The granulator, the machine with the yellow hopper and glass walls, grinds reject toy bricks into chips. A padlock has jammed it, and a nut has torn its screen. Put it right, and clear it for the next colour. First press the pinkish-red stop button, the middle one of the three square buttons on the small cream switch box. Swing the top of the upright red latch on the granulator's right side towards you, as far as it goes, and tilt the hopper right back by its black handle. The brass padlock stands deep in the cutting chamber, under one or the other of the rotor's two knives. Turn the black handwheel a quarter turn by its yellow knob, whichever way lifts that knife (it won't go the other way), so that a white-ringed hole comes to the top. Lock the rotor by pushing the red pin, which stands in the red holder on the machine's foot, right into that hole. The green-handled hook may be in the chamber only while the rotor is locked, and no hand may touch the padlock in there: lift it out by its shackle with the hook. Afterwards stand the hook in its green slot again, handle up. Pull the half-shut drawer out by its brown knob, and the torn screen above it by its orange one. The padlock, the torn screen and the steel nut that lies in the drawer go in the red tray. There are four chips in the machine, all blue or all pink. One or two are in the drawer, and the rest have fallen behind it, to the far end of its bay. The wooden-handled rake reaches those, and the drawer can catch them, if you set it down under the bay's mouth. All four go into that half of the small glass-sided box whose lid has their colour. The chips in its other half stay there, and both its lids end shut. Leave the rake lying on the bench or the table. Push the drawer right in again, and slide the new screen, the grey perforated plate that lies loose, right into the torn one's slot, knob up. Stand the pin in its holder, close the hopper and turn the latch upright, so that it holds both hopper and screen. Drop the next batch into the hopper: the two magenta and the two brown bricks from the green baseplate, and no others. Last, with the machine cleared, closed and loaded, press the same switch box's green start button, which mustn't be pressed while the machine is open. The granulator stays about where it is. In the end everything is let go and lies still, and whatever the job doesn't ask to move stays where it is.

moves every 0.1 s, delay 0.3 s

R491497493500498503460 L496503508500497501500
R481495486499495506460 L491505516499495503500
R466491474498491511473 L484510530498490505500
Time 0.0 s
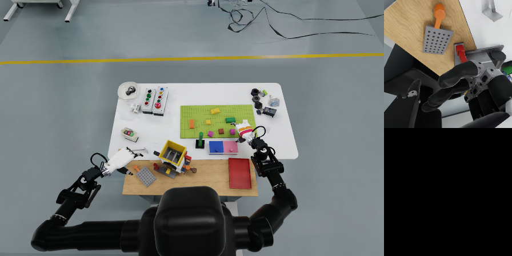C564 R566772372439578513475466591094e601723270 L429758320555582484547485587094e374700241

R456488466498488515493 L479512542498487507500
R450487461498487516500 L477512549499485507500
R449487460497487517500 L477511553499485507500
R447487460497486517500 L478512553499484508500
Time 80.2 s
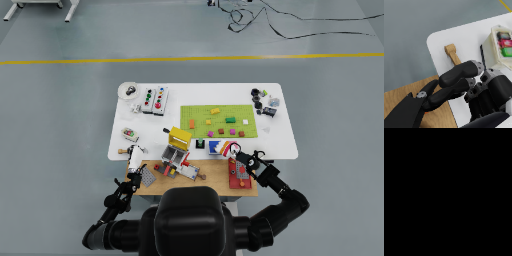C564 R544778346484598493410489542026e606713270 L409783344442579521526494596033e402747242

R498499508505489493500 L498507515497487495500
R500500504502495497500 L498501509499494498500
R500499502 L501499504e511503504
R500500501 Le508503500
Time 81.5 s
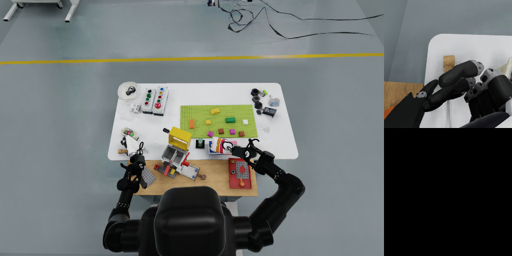C564 R541778351500600499401500517026e602704281 L403787353445584498495500600032e417754256

R501509499e496495506
R501502501
hold
hold
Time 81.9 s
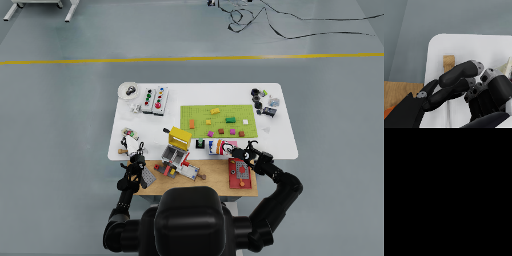C564 R542784350500600499401500517026e600705283 L403787353445584498496500600032e417754256

hold
R500500500500500500495
R500500500500500500495
R500500500500500500495
R500500500500500500495
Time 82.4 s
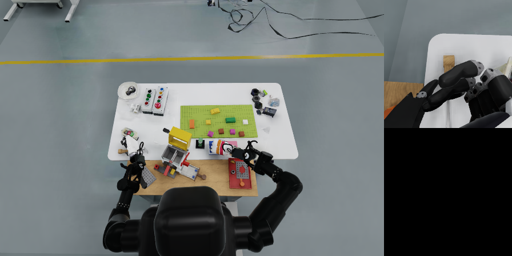C564 R542784350500600499401500517026e600704283 L403787353445584498495500600032e417754256

R500500500500500500495
R501500500500500500495
R501500500500500500495
R501500500500500499495
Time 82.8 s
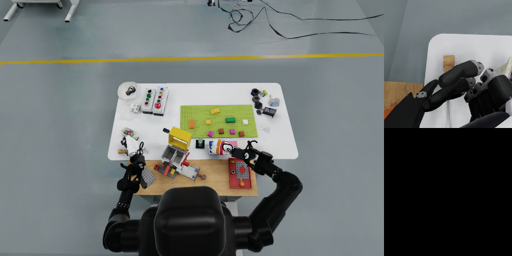C564 R542784350500600499401500517022e600704283 L403787353445584498495500600032e417754256

R501500500500500499495
hold
hold
R501494502500500500509
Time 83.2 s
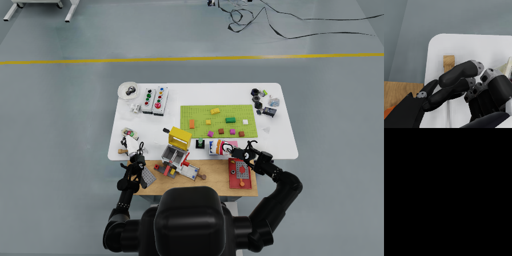C564 R542784350500600499401500517017e600704283 L403787353445584498495500600032e417754256

R501487504
R499482508
R496478512e496480508
R496478515e494479511
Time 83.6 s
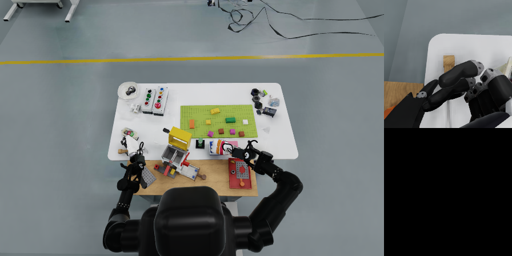C564 R543783350501600498401501517017e600703284 L403787353445584498495500600032e417754256

R496478518
R496482517
R495485516
R494489511e494492507
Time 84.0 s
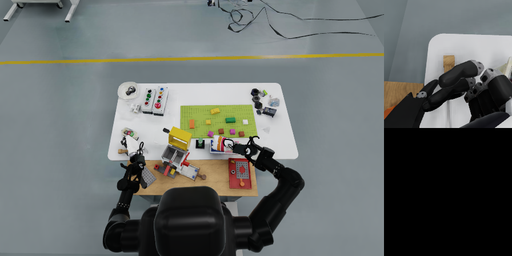C564 R543777354501600497402502517017e599697286 L403787353445584498495500600032e417754256

R494493506e496492505
R494495503
R494496502
R494496501
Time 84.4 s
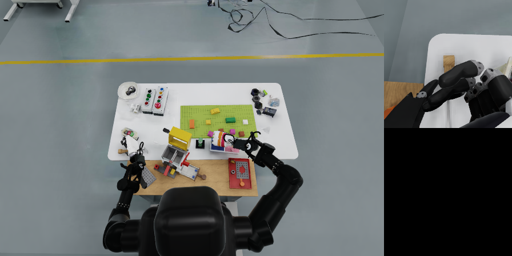C564 R543774358501600498402502518017e597695288 L403787353445584498495500600032e417754256

R494497501
R495497501
R497498501
R499498501
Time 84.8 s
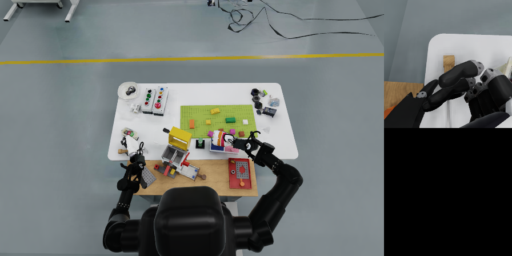C564 R543774358501600498402501517017e597694288 L403787353445584498495500600032e417754256

R499499500
hold
hold
hold
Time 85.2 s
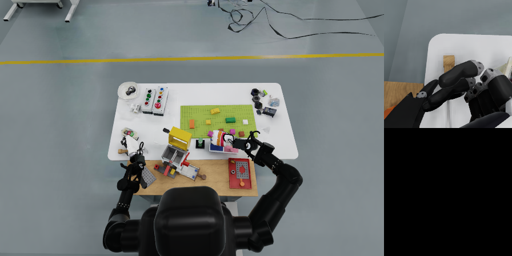C564 R542773358500600499401500517017e597694289 L403787353445584498495500600032e417754256

hold
R501500500500500500519
R501500500500500500519
R501501500500500500509
R502502499
R502502499
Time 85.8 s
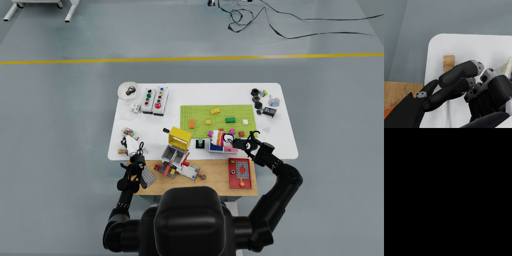C564 R542772359500600499401500517022e597694289 L403787353445584498495500600032e417754256

R502502499
R501494504 L500507500
R501486510 L500515500
R500478512 L500518499
R499476509 L500517499e515505497
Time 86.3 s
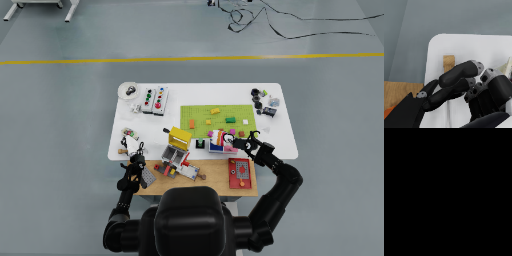C564 R542772359500600499401500517026e597694289 L403787353445584498496499600032e418754256

R500476505e499481501 L500510499e514505498
R499476502e499480500 L505507498
R500485501 L502502500
R500494501
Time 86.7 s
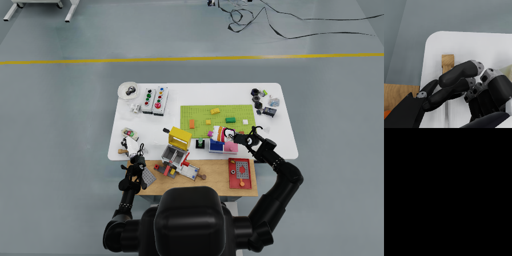C564 R542765362499600498401500517026e596690289 L402792353445583498495499600032e421755255

hold
hold
hold
L500499500500500500477
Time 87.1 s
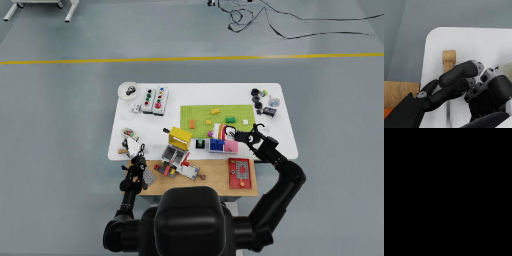C564 R542760362500600499401500517026e596686289 L403794353445584498496500600032e422756255

L500499500500500500477
L500500500500500500495
L500500500500500500495
L500500500500500500495
hold
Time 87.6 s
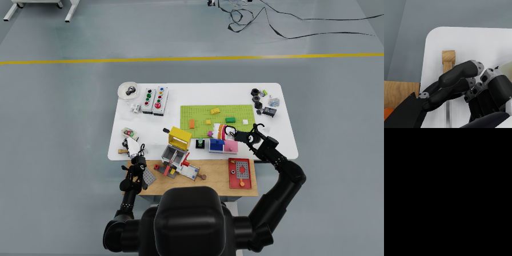C564 R542760362500600499401500517026e596686289 L403794353445584498496500600015e422755255

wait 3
R493496493496501504513 L500488500
R486492486493502509513 L500477500
R477485477488503516509 L499469500501501503490
R473483469482505520500 L498469499502502505490
R474481469479507520500 L497475494505505513490
R476482470478508519500 L497483489508507520490
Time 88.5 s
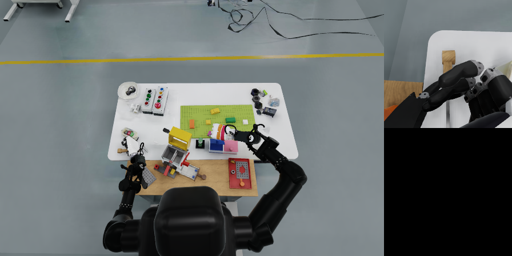C564 R536756357486598489403489520036e597686288 L403787352445583498496500600015e420755254

R478483473478508518500 L499487483508508525490
R480484475477509517500 L500483482509508527490
R483486478476510515500 L503478483510508528490
R485487479475510513500 L504476484510508528490
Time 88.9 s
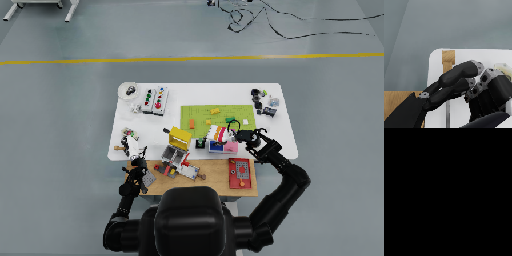C564 R526749346460585466411472535036e600687286 L403778351429569510504490599015e417755250

R487489480474510513500 L507473485511507528490
R488489482474510512500 L509470486512505528490e499499484
R489492483474510511500 L514469487512505528490e502500487
R489492484474510510500 L518469486512504527490
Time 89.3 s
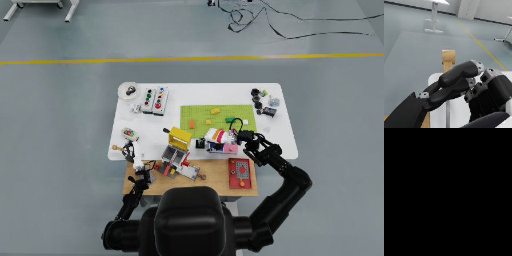C564 R517741336435553446426471561036e602689284 L405765344408527530524478595015e413754240

R490494484473509510500 L522468486513504527490
R490494485473509510500e504512494 L522465487514504527490
R490495486472509509500e505512494 L526465488514503528490e505502495
R490496485472509509500 L528464488514503528490e509503495
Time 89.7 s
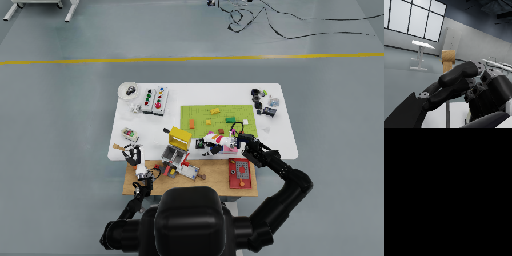C564 R513737330422523442438485577036e603691282 L411752340408488536538473588015e413754237

R490496485473508510500 L532470487513503525490
R490496485473508510500 L533469487514502526490
R490497486472508510500 L534469487515502526490
R490497486472508510500 L535469488515502527490e505502503
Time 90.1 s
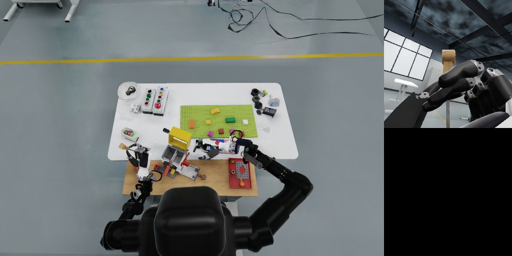C564 R508734325414488451450510586036e604695281 L423736335423445533554474580015e413754236

R490498487473507511500 L536472488515502527490e507503504
R490497487473507512500 L539476488515502525490
R489497487473507513500 L539479489516502525490
R488496486474507514500 L537480489516502526490
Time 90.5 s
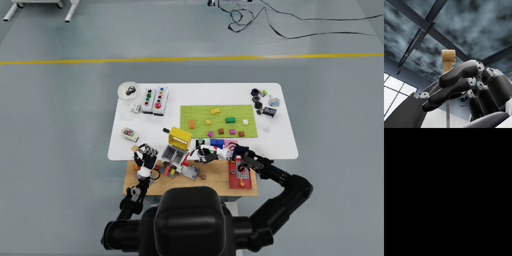C564 R504731320414458473456537582036e605698279 L438722329454413519566481573015e414754238

R488496486475507516500 L537483490516502526490
R488495486475506517500 L536486492515502527490
R489495486476507518500 L535490494515503527490
R489494486477507520500e495534488 L533493494515503527490
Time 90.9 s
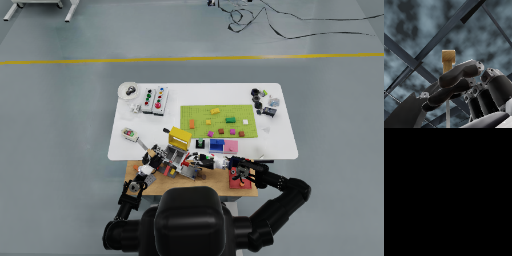C564 R499728316424436502454556569036e605703277 L455714324490400499573492567015e414754242

R490496486480507520500e492537486 L530497498515503528490
R491496488482507520500 L527499500515503528490
R492495492486505515500 L521501503513503527490
R492492495490503511500 L517502505512504525490e476475530
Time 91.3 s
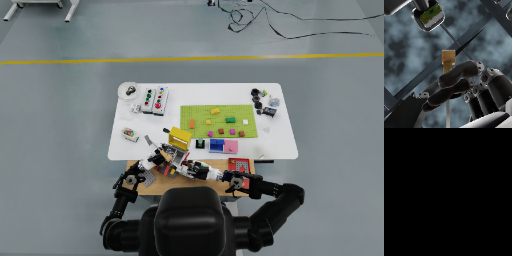C564 R495725312445423532444562555036e604713274 L470711321529407477576508564015e410752249

R492488502496502506500 L512503505509503519490e478476525
R492485507 L505501506507501514490
R495489506 L502500503503500507490
R498495500
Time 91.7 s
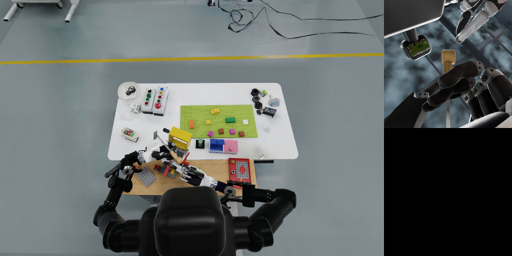C564 R492722310463421549436559548036e600723272 L479713322557428461574524563015e403745259

hold
hold
hold
hold
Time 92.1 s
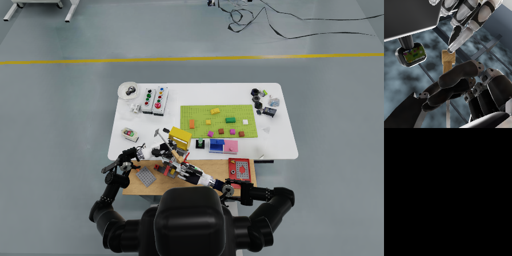C564 R491719311465420549435559549036e599723273 L480713323563435458572528564015e400742263

R500495503
R500489506502500500500
R498487507
R496489506
R497493503
R499495501 L501502498
R499496500 L502504498
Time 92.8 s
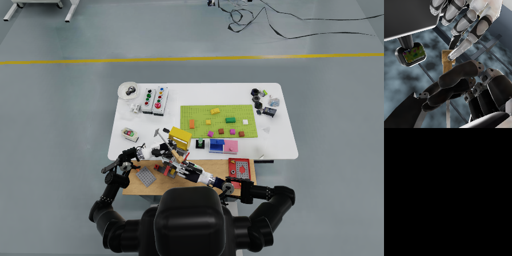C564 R490716313464420548435558549036e599722274 L480712323563434458572528564015e400742263

R499496500 L502504498
R499496500 L502503498
R499496500 L502503498
R500497500 L502504498
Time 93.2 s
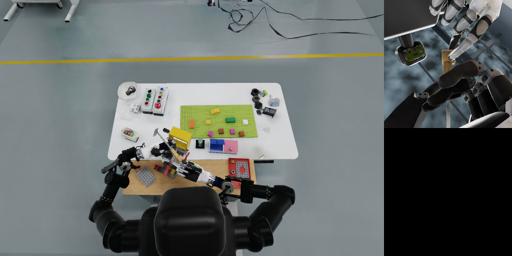C564 R490716314464420548436559549037e599721275 L479712323562434458572527564015e400741263

R500497500 L502504498
R499497500 L502504498
R500497500 L503504498
R500497500 L503503498
R500498500 L502503498
R500498501 L502503498
L502503498
L502503498
L502503498
L502503498
R500499500500500501468 L502503498
R500499500500500501468 L502503498
R500501501500500500486 L503503497
R500501501500501500492 L503503496
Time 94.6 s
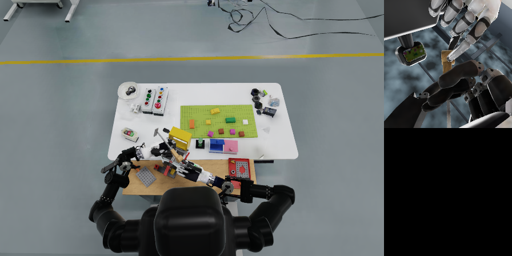C564 R490715314464420548435558549031e598721275 L479712324563434458572527564015e400741263

R500501501500501500492 L503502496
R500501501500500500492 L503502496
L503502496
L503502496
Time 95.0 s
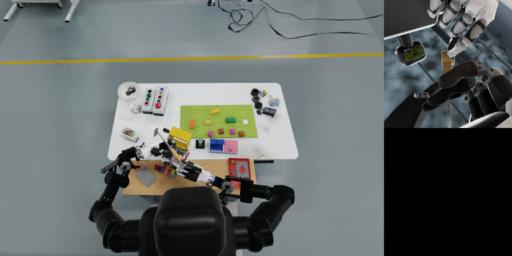C564 R490714314465419547435557549020e598722275 L479712324563434459571528564015e400741263

L503502496
L503502496
L503503496
L503503496
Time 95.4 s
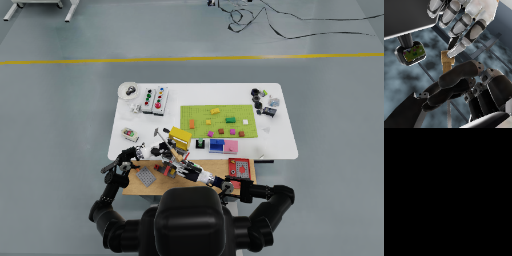C564 R490714314465419547434557549020e598722275 L479712324563434459571528564015e400741263

L503502496
L503502496
L503502496
L503502496
L503502496
L503502496
L503502496
R500501501500501499522 L503502496
R500501501500501499522 L503502496
R500501501500500499514 L503502496
R500501501500500500505 L503503496
L503503496
L503503497
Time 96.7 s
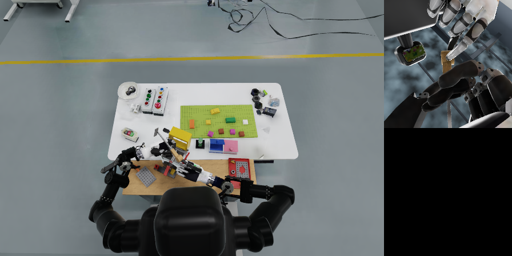C564 R490714314465419547435558550032e598722275 L479712324563434459571528564015e400741263

L503503497
L503503496
L503503496
L503503496
L503503497
L503503497
L503503496
L503503496
L503502496
L503502497
L502503497
L502503497
L502503497
L503503497
R500498502 L503503497
R500496502 L503503497
R499494502 L503502496
R499493503 L503503496
R499495502 L503503496
R500497501 L504504495
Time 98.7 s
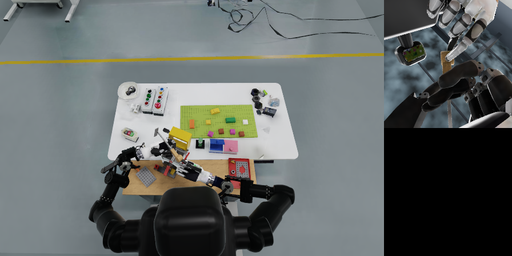C564 R490714314465420548435558549033e598721275 L479712324563434459571527565015e400741263

R500498501 L504505495
L504505495
L504505495
L503504495
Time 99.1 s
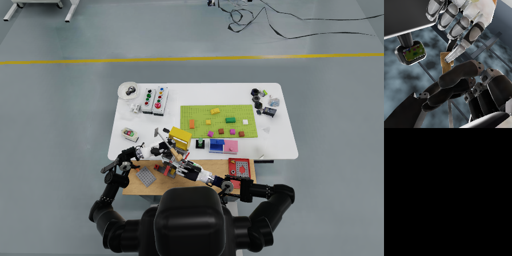C564 R489713314465419547435558549033e598721276 L479711324563434459571527565015e400741263

L503504495
L504504495
L504504496
L503504496
L503504496
L503505495
L504504495
R500500502500500500472 L504504496
R500500502500500500472 L503504496
R500501502500500499488 L504504495
R500501502500500499490 L504504495
R500501502500500499490 L504504495
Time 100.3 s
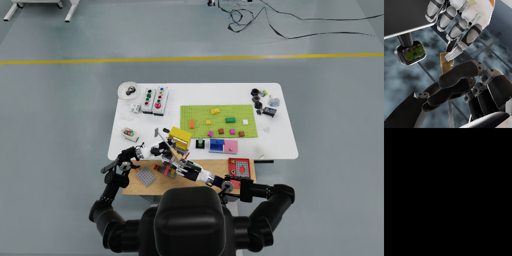C564 R489712314465419547434557549022e598721276 L479712324563434459571527565015e400741263

R500501502500501500490 L504504494
L504504494
L504504494
L504503494
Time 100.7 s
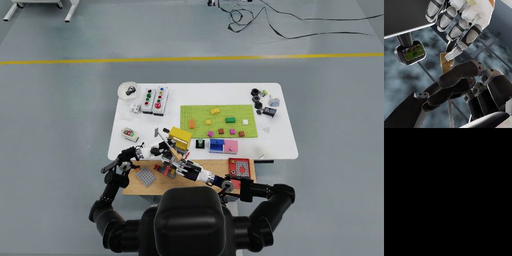C564 R489712314465419547434557549022e598721276 L479712324563434459571527565015e400741263

L504503494
L504504494
L504504494
L504504494
L504503494
L504503494
L504504494
R501501501 L504504494
R501501501 L504503494
R500501502 L504503495
R500501502500500499528 L504504495
R500501502500500499528 L504504495
R500501502500501499517 L504503495
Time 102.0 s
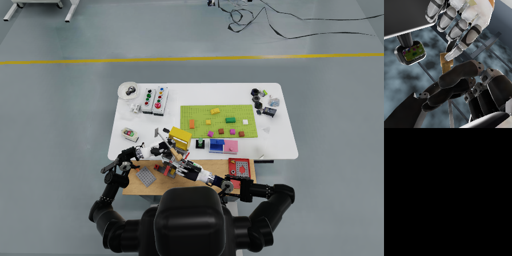C564 R489712314465419547434557549022e598721276 L479712324563434459571527565015e400741263

R501502501500501500505 L500498499
L499498501
R500502500
hold
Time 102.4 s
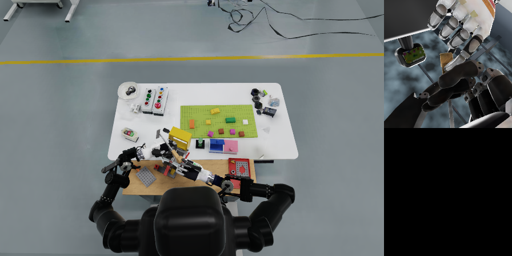C564 R489712314465419547435557550039e598721276 L480713323563435457572529563015e400741263

hold
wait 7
R500500500500500500465
R500500500500500500465
R500502500500500499483
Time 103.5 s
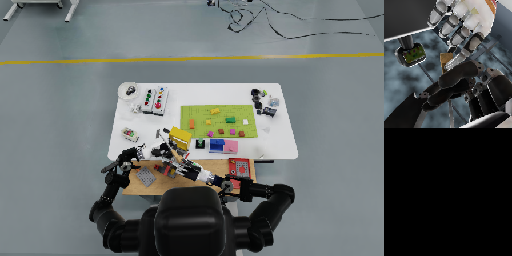C564 R489712314465419547435557550039e598721276 L480713323563435458572528563015e400742263

R500501500500500499483
R500501500500500499483
hold
hold
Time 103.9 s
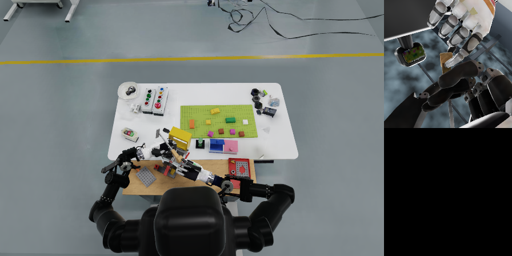C564 R489712314465419547435557550029e598721276 L480713323563435458572528564015e400742263

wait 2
L500500499500501500527
L500500499500501500527
R500500501500500500486 L501501499500500500519
R501496500500500501488 L500504501499499501505
R501496500500500501488 L500503501
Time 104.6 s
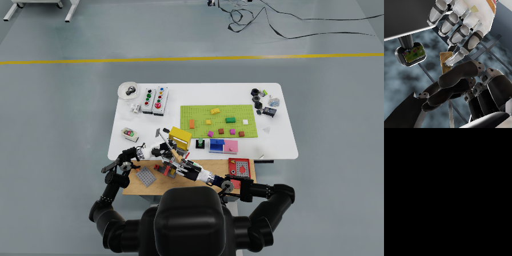C564 R489713314464419547435558550025e598721276 L480712323562434457572528563024e400742263

R500497499500500501488 L500502501
L500502501
L494508504
L488514508
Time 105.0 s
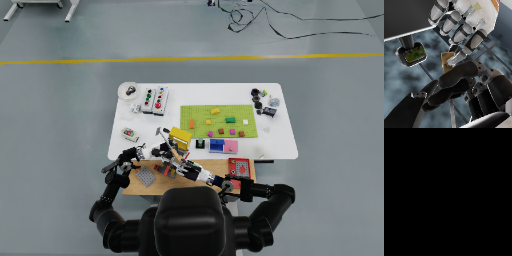C564 R489713314464420548435558549024e598720276 L480712323562434457572528563033e400742263

L482517510502499503500
L479517509504498505500
R507504495505499497490 L473517505509496512500e481484496
R515509490510498493490 L469519501513494519500e473479490
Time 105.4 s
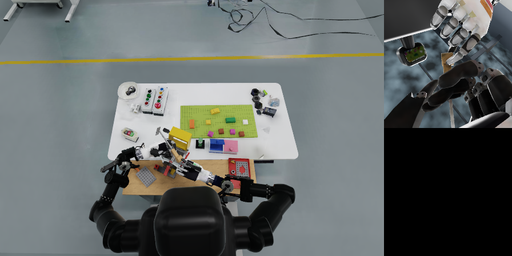C564 R489712314464420547435558549024e599720276 L477716324563435457572529563033e399741263

R530520486517497486490 L463521499515493524500
R541525482522497482490 L462522497516492524500
R551530485523498480490 L463524496516492524500
R555531486524498480490 L463525495515493524500e475473475
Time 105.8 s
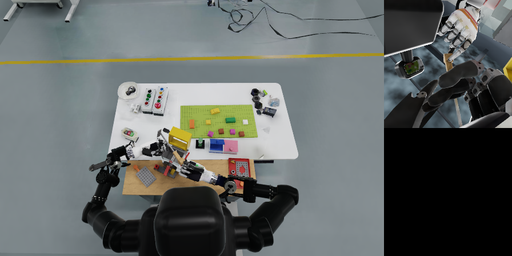C564 R493714310458417537437556554024e602717273 L467724326577456454562532572033e393736261

R557533490524499479490 L463525494515493524500e473466474
R556533492523499479490 L460524495516493526500
R554535494523498479490 L462525495515493525500
R551537496523498480490 L464526494514493524500
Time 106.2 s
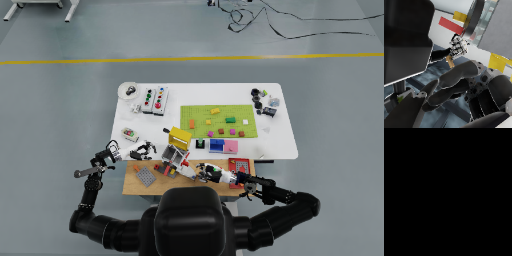C564 R512724302435424504448548570024e613703263 L452734325590496457542530586033e385729252

R544539499523498480490 L464526493514493524500e489473468
R539540500523498479490e503499485 L464527492515493524500e492473467
R530542503524498479490e502504487 L464528491514493525500
R523544505523499480490 L466530490513493524500
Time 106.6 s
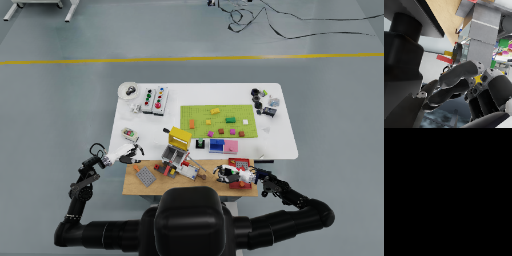C564 R534741298415453475457533584024e617695255 L435744325587542475520517597033e379719239

R509546506523498481490 L469529491512493522500
R498548508523497480490 L472526491511493519500
R489542508518497483490 L480519493508495513500
R484534507514497487490 L487513495505497509500
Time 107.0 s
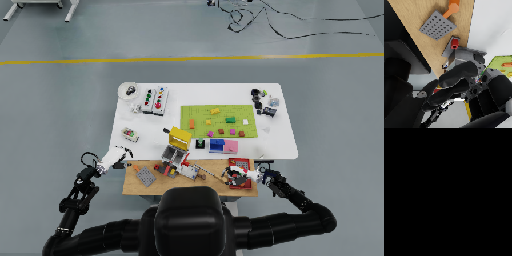C564 R543759299408492461461515591024e617697252 L420754324567574497506498600033e378713228

R482519507509498493490 L493506498503498504500
R482507508504500498490e496516503 L499501499
R490502505e498510500
R497501500
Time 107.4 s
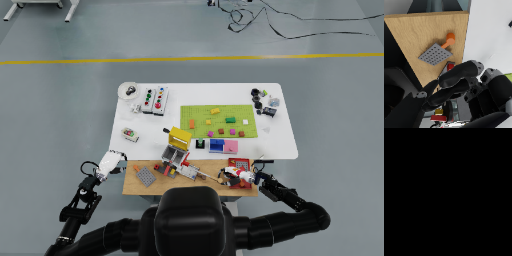C564 R539773302411518459459504591024e616702254 L414760322556583507503490600033e380713222

hold
hold
hold
hold
